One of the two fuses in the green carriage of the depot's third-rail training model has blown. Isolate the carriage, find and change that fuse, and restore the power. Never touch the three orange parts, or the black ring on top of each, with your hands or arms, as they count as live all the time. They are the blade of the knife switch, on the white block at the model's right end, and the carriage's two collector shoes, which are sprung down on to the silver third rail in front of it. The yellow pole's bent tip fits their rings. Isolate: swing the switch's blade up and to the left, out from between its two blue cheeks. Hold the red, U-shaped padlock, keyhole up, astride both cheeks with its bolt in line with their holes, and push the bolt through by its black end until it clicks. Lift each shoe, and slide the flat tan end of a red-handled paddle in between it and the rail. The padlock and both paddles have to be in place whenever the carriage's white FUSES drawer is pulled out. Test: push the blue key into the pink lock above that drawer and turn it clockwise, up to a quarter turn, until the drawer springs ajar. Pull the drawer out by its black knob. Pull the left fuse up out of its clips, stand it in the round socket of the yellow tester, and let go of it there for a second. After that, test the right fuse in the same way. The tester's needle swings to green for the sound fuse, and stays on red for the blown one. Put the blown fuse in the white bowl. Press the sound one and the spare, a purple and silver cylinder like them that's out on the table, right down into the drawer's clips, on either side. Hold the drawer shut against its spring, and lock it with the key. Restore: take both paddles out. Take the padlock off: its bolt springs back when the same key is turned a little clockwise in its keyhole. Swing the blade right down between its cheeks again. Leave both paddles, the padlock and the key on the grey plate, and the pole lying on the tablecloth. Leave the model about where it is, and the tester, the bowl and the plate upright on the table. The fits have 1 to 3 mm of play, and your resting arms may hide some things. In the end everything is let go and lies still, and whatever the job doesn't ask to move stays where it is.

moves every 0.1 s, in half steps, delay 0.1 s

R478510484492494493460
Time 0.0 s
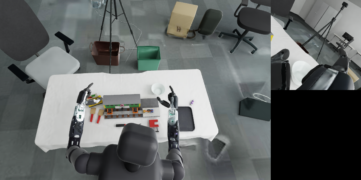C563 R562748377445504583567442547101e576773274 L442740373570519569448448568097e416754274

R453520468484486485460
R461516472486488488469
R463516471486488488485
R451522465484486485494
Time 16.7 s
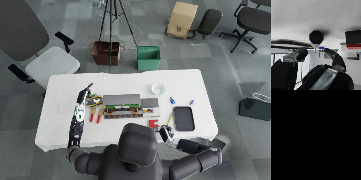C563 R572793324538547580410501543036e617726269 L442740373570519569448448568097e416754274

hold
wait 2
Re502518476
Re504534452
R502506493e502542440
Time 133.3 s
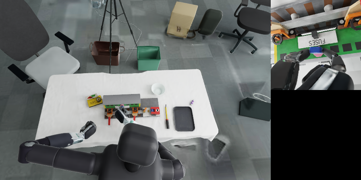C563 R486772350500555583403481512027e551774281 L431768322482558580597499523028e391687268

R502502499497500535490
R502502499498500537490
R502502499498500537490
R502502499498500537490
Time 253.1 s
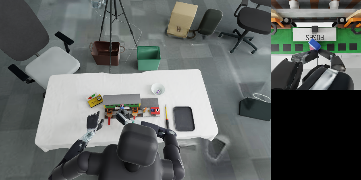C563 R486771350491535593400499491002e567759299 L447764335503574567476435572052e405744242

R504504499 L490490493500498497500
R503504500 L492492493500498500500
R503506500 L494492495500498500500
R502504499 L494492495
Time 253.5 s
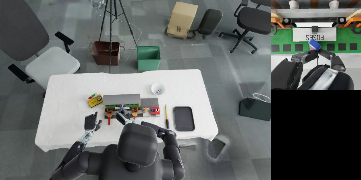C563 R486771350491535593400499491002e567759299 L444762333502574567474436572052e405744239

R502504499 L494492495502498499500
R503504500 L494492495
R503504500 L498494497
R502504499499500498540 L502496499
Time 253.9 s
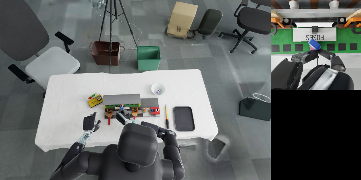C563 R486771350491535593400499491002e567760298 L442762332500574567473436571052e405743237

R502504499499500498540e500508493 L503496500
R502502499500500500528e500508493 L503496500
R497498500501500502510
R497496500501500502505
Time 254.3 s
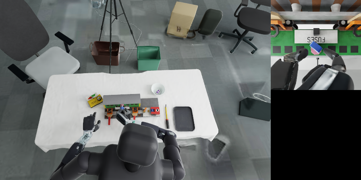C563 R487772350492536593400500492036e567760298 L442761332501574567473435571052e405742237

hold
hold
hold
hold
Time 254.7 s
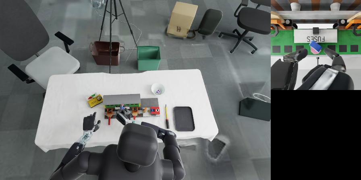C563 R486772350492536593400500492036e567760298 L442761332501574567473435571052e405743237

hold
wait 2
R500502493496500511507 L530502500507506502460
R502502486494500522507 L559504498515514506460
R504504485494500525506 L572506498516516505465
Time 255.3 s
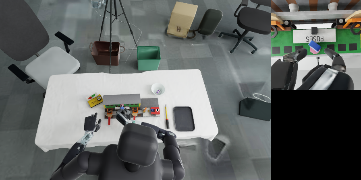C563 R486772349489537592401492491039e567762296 L448761332503570571478431569017e406744239

R504504485493500523500 L564520512514514505487
R504504485491500524500 L558532527512514503500
R504504485494500525500 L554536532512514503500
R504504489495502514500 L536522521508508504500
